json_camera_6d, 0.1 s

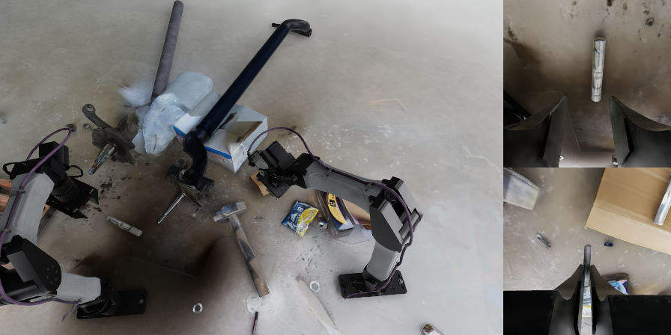R 70 83 944, -35 22 91, 65 -65 40, 6. L -509 128 860, -22 44 87, 39 -77 50, 46. Camera 945, -1 -53 -85
{"right": {"position": [0.070, 0.083, 0.944], "rotation": [-0.681, -0.728, -0.079, 0.646, -0.648, 0.404], "gripper": 0.006}, "left": {"position": [-0.509, 0.128, 0.860], "rotation": [-0.891, -0.453, 0.002, 0.395, -0.773, 0.497], "gripper": 0.046}}

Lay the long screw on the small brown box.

{"right": {"position": [0.058, 0.031, 0.976], "rotation": [-0.530, -0.846, 0.057, 0.817, -0.492, 0.302], "gripper": 0.000}, "left": {"position": [-0.509, 0.128, 0.860], "rotation": [-0.891, -0.455, 0.002, 0.395, -0.773, 0.496], "gripper": 0.046}}
